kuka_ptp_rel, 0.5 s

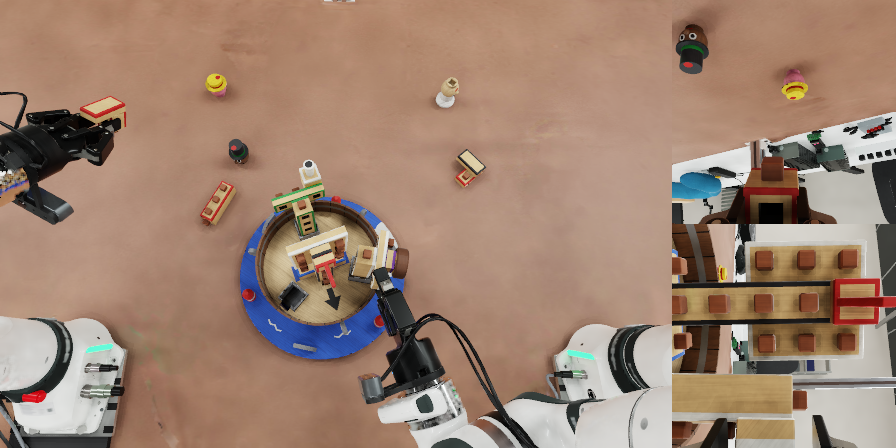R joints 87 17 22 -147 -93 84 72, 127 -67 208, 93 36 1, -1 0 100, 55. L joints -39 -48 44 -169 147 175 74, 379 402 273, 77 -34 -54, 45 89 9, 32. Camera 0 1 849, 32 1 -95, 1 -100 0

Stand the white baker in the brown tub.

R: PTP_REL {A1 1.90, A2 0.20, A3 1.34, A4 0.22, A5 2.90, A6 -1.37, A7 0.18}
R: GRIP(55.7)
L: GRIP(0.4)
